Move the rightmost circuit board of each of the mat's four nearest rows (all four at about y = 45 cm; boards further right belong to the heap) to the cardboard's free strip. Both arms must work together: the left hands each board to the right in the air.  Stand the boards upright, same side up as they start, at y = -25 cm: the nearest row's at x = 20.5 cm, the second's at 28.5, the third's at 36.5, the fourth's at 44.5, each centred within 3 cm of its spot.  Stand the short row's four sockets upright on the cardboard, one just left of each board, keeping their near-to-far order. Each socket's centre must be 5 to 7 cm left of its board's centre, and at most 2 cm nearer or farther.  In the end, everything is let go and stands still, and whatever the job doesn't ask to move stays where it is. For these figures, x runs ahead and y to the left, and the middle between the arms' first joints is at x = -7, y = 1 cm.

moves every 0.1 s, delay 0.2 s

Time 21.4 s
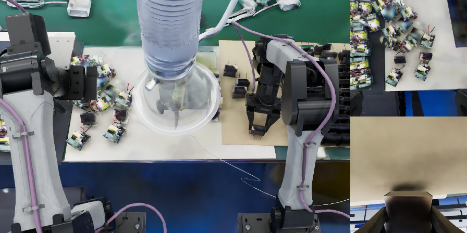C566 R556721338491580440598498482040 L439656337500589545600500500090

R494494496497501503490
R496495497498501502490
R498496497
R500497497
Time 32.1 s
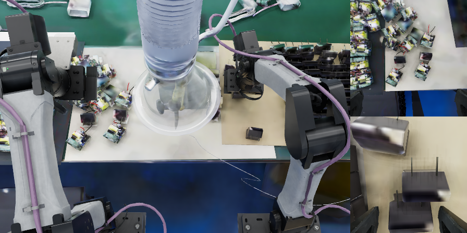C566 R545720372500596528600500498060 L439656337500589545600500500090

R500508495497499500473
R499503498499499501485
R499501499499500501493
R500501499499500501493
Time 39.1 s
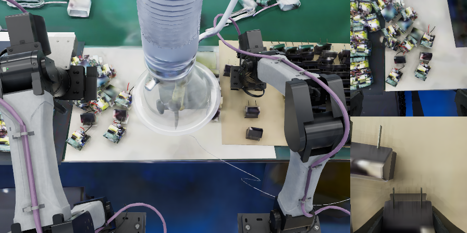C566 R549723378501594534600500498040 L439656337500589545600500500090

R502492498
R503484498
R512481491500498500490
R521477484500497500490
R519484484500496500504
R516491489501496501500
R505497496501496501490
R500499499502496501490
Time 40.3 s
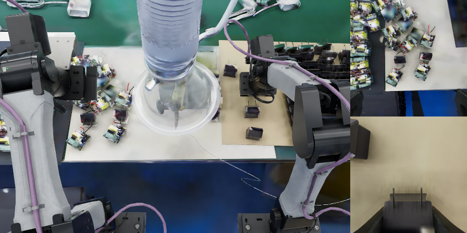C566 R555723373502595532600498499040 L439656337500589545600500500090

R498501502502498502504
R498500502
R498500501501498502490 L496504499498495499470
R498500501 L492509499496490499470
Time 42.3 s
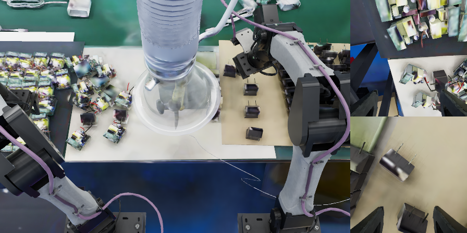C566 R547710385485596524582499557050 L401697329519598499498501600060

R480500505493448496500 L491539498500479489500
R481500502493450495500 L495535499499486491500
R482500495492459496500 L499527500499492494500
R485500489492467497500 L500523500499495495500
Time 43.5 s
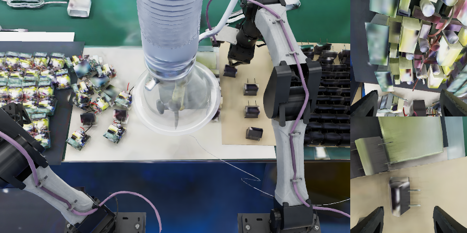C566 R540711393481598505519499598050 L394713330527596509472499596060

R497500497 L505502495498499497500
R498501499 L504500497
L502499499
hold
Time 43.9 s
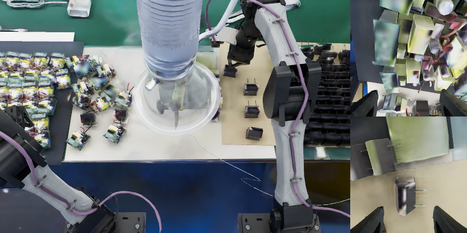C566 R540710392480598503518501598050 L396714329530595508471502596060

hold
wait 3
R502509498
R503518496
R503530495
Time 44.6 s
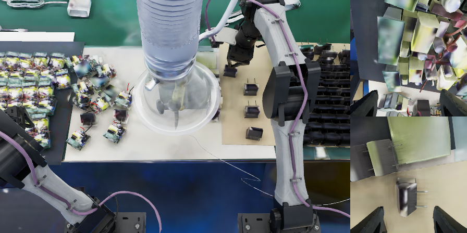C566 R539710392480598503518501598050 L396714329531595507471502596060

R503526502504501500500
R502512510508501501500
R501502513509501501500
R501494512508501501500
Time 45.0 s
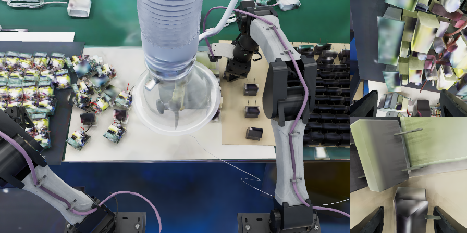C566 R540725387481598495518509598050 L396714329531595507471502596060

R502493508506501500500
R502493506505501500500
R502493503504501500500
R503493503503501500500
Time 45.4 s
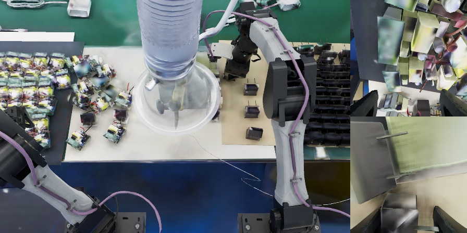C566 R540726390480598500518504598049 L396714329531595507471502596060

R503493502
R502493503
R502493502
R501493501502500500471
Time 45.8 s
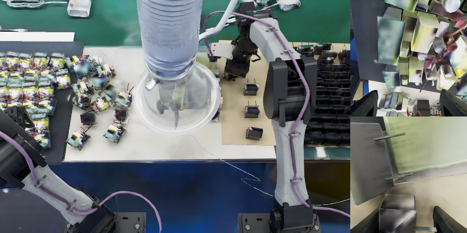C566 R540726390480598501518503598049 L396714329531595507471502596060

R501493501502500500471
R501494500501500500484
R501495501501500500493
R500499500500500500493
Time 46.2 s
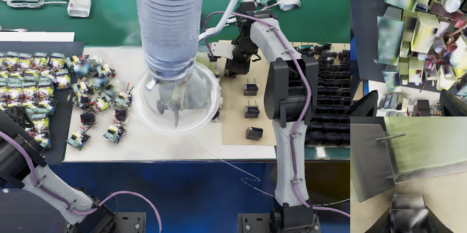C566 R540725390480598502518502598027 L396714329531595507471502596060

R500500500500500500494
R501492500500499500504
R502484500
R514481501500494500490
R526480503500490500490
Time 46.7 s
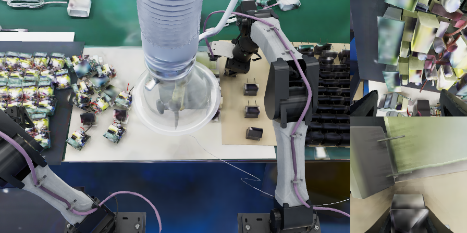C566 R540723390480598502518501598027 L396714329531595507471502596060

R538487502499486500504 L499505498500502500500
R545497499497483499500 L499511497
R533517494494485500500 L499513497
R518533489491487500500 L500515496
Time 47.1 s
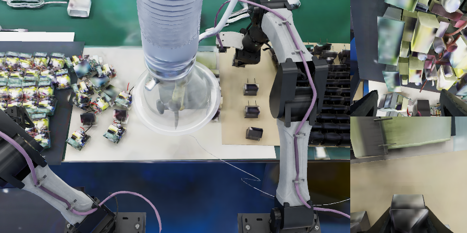C566 R547714394480598507511495599027 L396715329531595507471502596060

R504538487490491500500 L500515496
R496534489492493501500 L500515496
R495529491494496501500 L500516496
R495529492494497501500 L500517496
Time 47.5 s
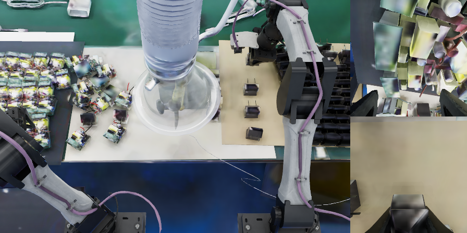C566 R556716394480598504502496600027 L396717329530595508471501596060

R495526495496498501500 L500518496498502499500
R495522498497498501500 L501519496498502499500
R495521497496498501500 L501517495498502498500
R495517497497498501500 L502515495498502498500
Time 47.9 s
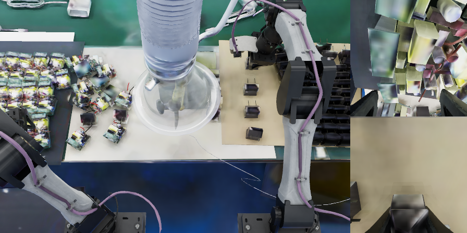C566 R556719393480598502501498600027 L396718329529595509471500596060

R495517497497498501500 L501513495498502498500
R495517497496498501500 L502512495498502498500
R495517496496498501500 L502512495498502498500
R496516496496498501500 L502512494497502498500
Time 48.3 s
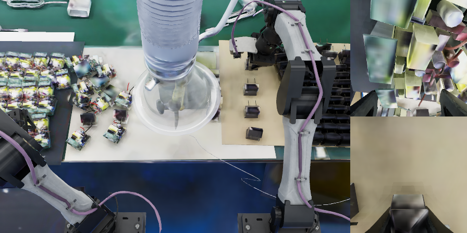C566 R556720394480598502501498600027 L395719329529595509471500596060

R497513496497499501500 L502510495498502498500
R499507498 L501506496
R499502499 L499502498
hold
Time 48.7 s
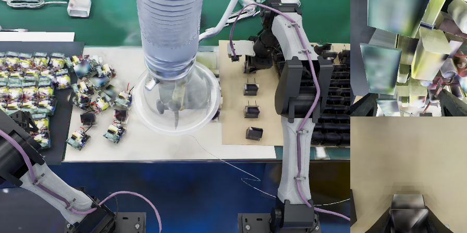C566 R555724393480598499500501600027 L396722328531595507473502596060

hold
hold
R500501499499500500516 L500499500500500500473
R500501499499500500516 L500499500500499500473
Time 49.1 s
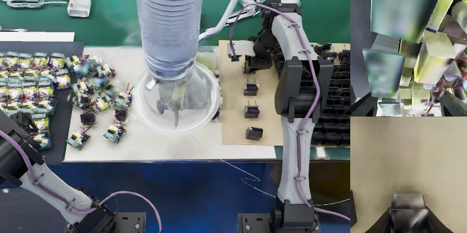C566 R555724393479598499500501600027 L396722328531595507473502596060

R501501499499500500511 L500499500499500500485
L500499500499500500490
L500500500499500500490
R500498500 L500500500499500500490
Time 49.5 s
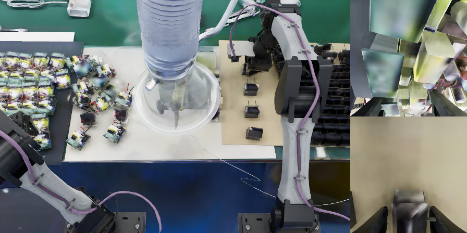C566 R555724392479598499500501600042 L396722328531595507473501596043

R500489500 L501497498
R501480501 L502495495
R500469500 L503491494
R501464498 L504487492
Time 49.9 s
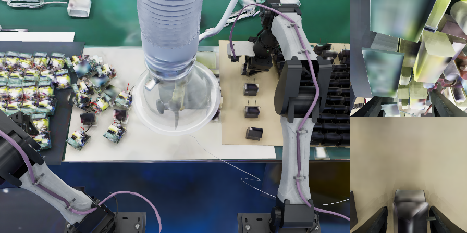C566 R555722393479598499500501600042 L396722328531595507473501596043

R500466495 L505478490
R500471492497500500500 L507469488
R501478488495500500500 L510462485
R501481486495501499500 L513458485502501502490
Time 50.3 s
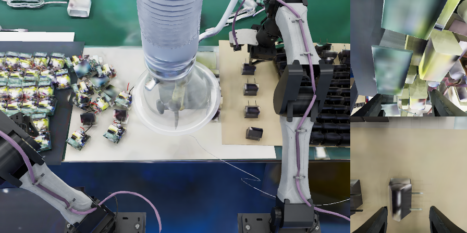C566 R555711395479598503500497600042 L397721327532595505473504596043

R502486481495502499500 L519459480502502503490
R503489472493503498500 L525464475501503502490
R504487469495505497526 L532471470500505501490
R506475480504506496526 L534474470500506502490
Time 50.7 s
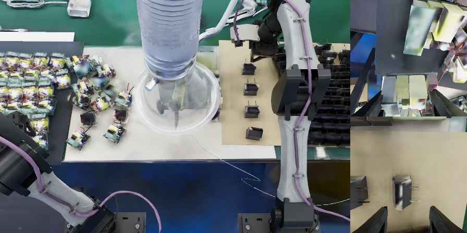C566 R555710390479598494500506600042 L401710322529595506474502597043

R508471483509508494515 L536479472500508503490
R510475481510509492500 L538482476500510504490
R512481472509511491500 L540488479500513505490
R513484467508513490500 L543492481500516506490
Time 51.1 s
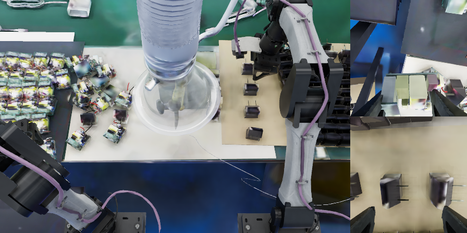C566 R556708380481598491504510599068 L409704314527596504478502598043

R515484458508515488500 L545494481500518506490
R516483452508517487500 L546495481501519507490
R517484443507516485500 L547496481501519508490
R517485439506515485500 L547498480501519508490
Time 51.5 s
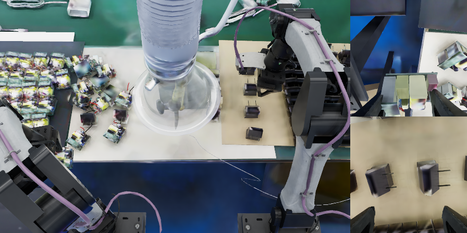C566 R559706364488599492515510598068 L423703309522598499495502600043

R514489437505507484500 L546499479501518508490
R512493436504499484500 L545500479501516507490
R507498439504488485500 L543501480501516506490
R504501441504480485500 L540502481501514505490
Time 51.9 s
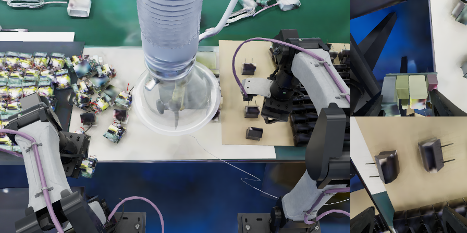C566 R562703341499600493525507597068 L439702304513599496521501598043

R501503450505472486500 L537503483501513504490
R499504457505468487500 L534503484502512504490
R497504464506466488500 L533504486502512504490
R494504466506465488500 L532504487502512503490
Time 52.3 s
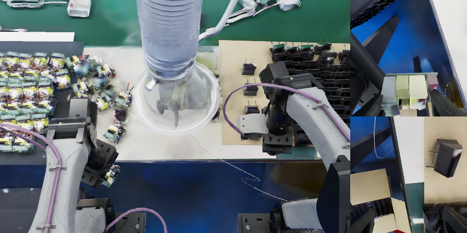C566 R560704320512599494504506600068 L453703299507600495545502589043

R489504467507465488500 L532506488503512502490
R485503468508465488500 L533506489503513502490
R480503467509467487500 L537508490504516501490
R477503467510469486500 L541509492504519500490
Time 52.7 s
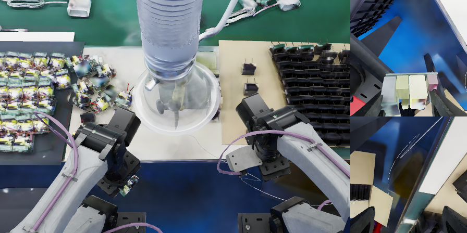C566 R555706308520598505464503593068 L464704294501600494564503577043

R471503467512471486500 L544510493504522499490
R466502469515473487500 L547510494504524498490
R457501471518473489500 L549510495505526497490
R448497473521472492500 L552507497505527494490
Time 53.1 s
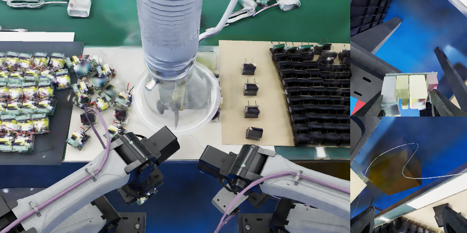C566 R541708292526593524423506563068 L478708289495600494585508552043

R460493487518484499500 L540501502505518493490
R478493500513495504500 L527497505504509492490
R496492511509503506500 L515494506504504493490
R499493511507503505500 L510494504503502495490
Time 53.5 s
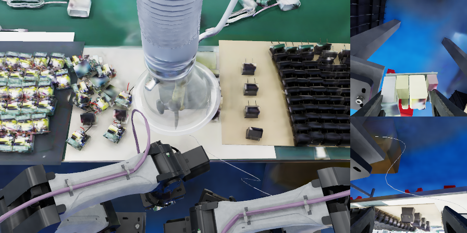C566 R528709283526587542409508540068 L488712287494600497594507532043

R499493509506502504500 L508494504502502496490
R499494508505501504500 L508494503502501496490
R500495507504501503500 L507495503502501496490
R500496505503501502500 L505496502502501497490
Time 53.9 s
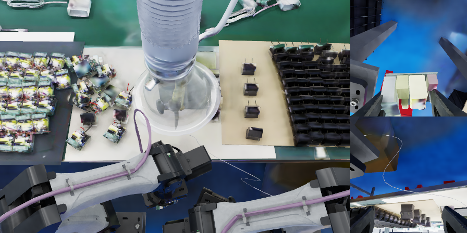C566 R528709284525586545409504542068 L489711288495600497595505531043

R501498503 L502497501
L501498500
hold
R502501499
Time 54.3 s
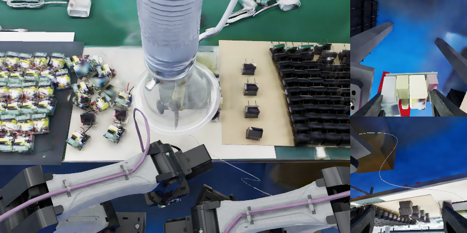C566 R527707285523585547410500543068 L490710288498600499595502531043

R502501499
R502501499
R502501499
hold
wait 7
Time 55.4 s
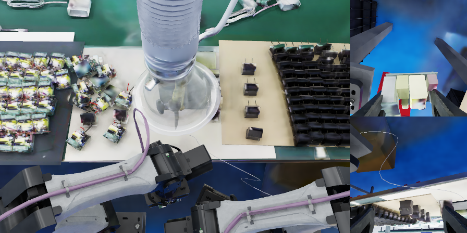C566 R528707286523585548410501543068 L490710288498600500595502531043

R492500496500496498500
R485500492502492497500
R466500484506483496500
R449498478510476498500
R439496476513472500500 L506502499499504500490
R437496477514471501500 L512503497499508500490
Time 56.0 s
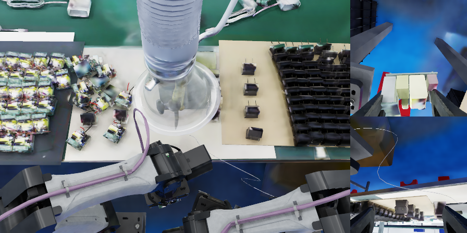C566 R524709282523582552406505534068 L490710288498600500595502531043

R447496483512475502500 L523507495499517500490
R457496488509480502500 L530511493499523501490
R472495496506487503500 L529511494499522500490
R481495499504492503500 L525509496499519499490
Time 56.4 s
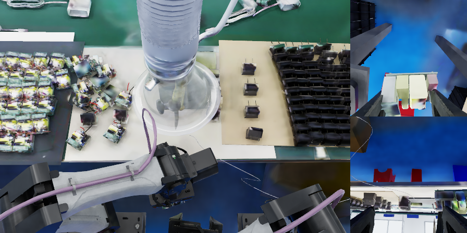C566 R507709274508575566400504507068 L495711287498600499598502518043

R486496499503495502500 L515505498499512499490
R488497498502496502500 L508504499499507500490
R489498498502496502500 L503504499499503500490
R490498498501496502500 L501504499
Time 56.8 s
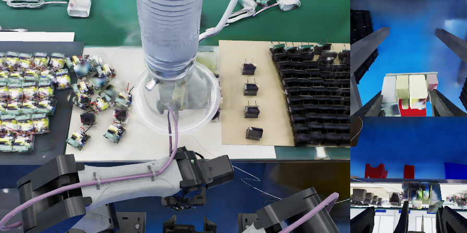C566 R505708274505573568400504503068 L501713286499600500600501504043

R491499498501497502500 L500504499
R493499499 L500504498
R496500499 L499504498
L499503498
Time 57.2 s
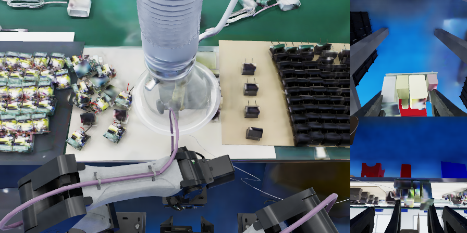C566 R503708273502573569400503500068 L502713286499600500600501503043

L499502498
L499502498
L498501499
L498501499
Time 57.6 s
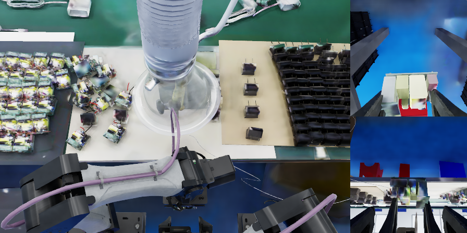C566 R502708273501573569400502500068 L502713286499600499600501502043

L498501499
L498501499
L498501500
L498501500
L498501500
L498501500
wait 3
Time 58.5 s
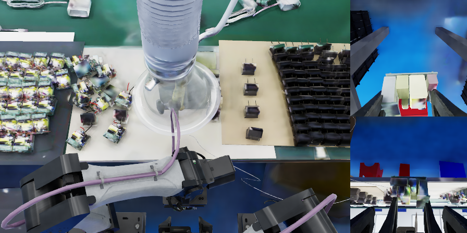C566 R502708273501573569400502500068 L502713286499600499600501502043

hold
R500506506
R499511512
R499518519
R500522523
R499519520
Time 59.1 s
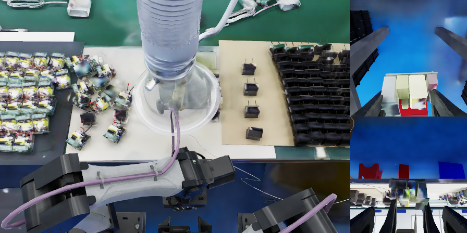C566 R502709274501573568400501499068 L502714286499600499600501502043

R497515514
R496508508
R497504506
R499502505
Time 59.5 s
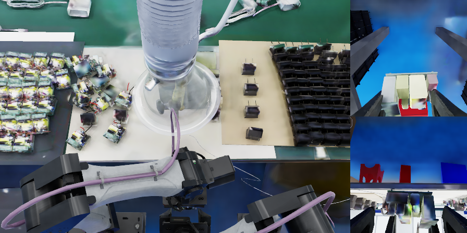C566 R502715279502573568400502500068 L502714286499600499600501502043

R501502505
R502502505
R503501505
R503501504
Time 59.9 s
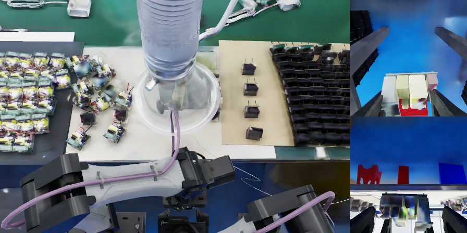C566 R501715279500573568400501499068 L502714286499600499600501502043

R502500503
hold
hold
hold
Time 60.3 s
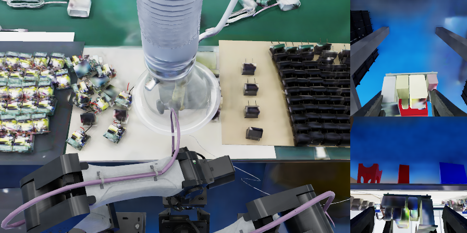C566 R502716280501573569400502499068 L502714286499600499600501502043

hold
R500500500500501500464
R500500500500501500464
R500500500500500500480
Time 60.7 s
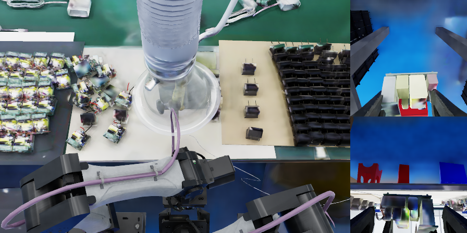C566 R502716280501573569400502499060 L502714286499600499600501502043

R501499500500500500490
R501499500500500500490
R501500500500500500490
R501499500
R500499500
R501500500
hold
R500500500 L499500500500500501514
R500500500 L499500500500500501513
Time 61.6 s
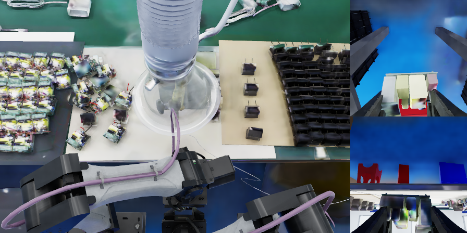C566 R502716280501573569400502499043 L502714286499600499600501502043

R501501495 L499492500500500501509
R500503491 L501485501
R505504489499503500490 L493479504501492499500
R511506488498506499490 L484475507501484498500
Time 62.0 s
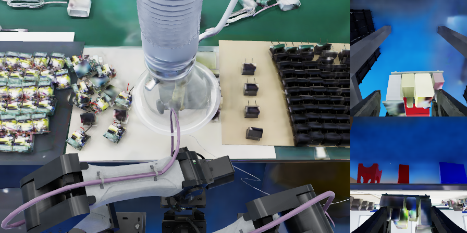C566 R502716280500573569400501499043 L500713285496600498600504502055

R523503496494512499490 L464477511502469498500
R535500503491517499490 L445481515501456500500
R549496512488524500490 L436488514500450501500
R557490517485529503490 L435492512499450502500
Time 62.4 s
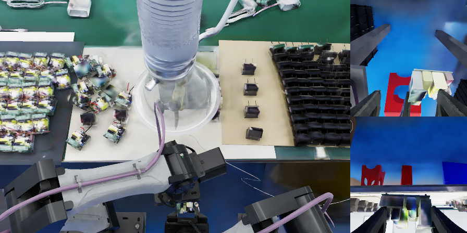C566 R505717279504573568400501504043 L495707288500600499598501519055

R561489518484532505490 L436493514498452501500
R563490516483532505490 L435493517498455501500
R563491515483532506490 L437494519497461499500
R561492515484531506490 L441495519496469497500
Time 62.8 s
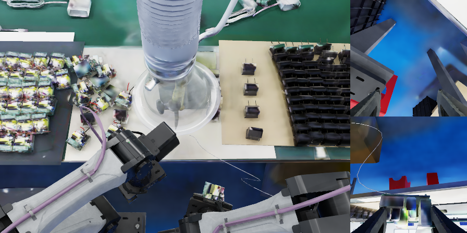C566 R525713288520583553407499537043 L470703295500600499568501573055

R557492516485529506490 L442495524496475495500
R552493516486526505490 L442494530497479492500
R545494517488523505490 L440492541500483490500
R538496518489520505490 L438491550503485490500
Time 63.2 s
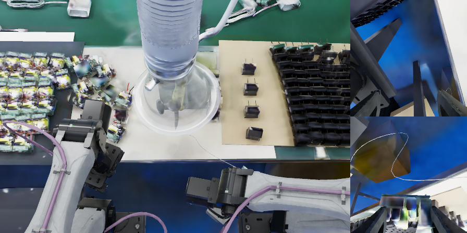C566 R544709297529590532430497571043 L448703300504600492529506596055

R531497521491517505490 L435492556507486490500
R524496525493515505490 L433492558508486491500
R514495532497513505490 L433494557508485491500
R507494540501513505490 L436495555508484491500
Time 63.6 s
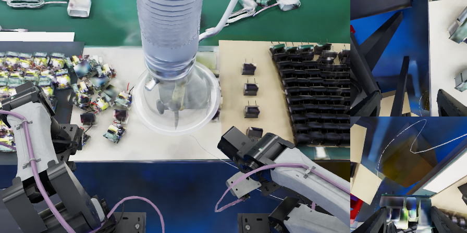C566 R560708303536592514455504589043 L426702312518598490506509599055

R504494548504515503490 L443501553507485492500
R505494553505518501490 L450506551506486492500
R505496559506520499490 L460514550504489493500
R506499561507522497490 L465519550503490493500
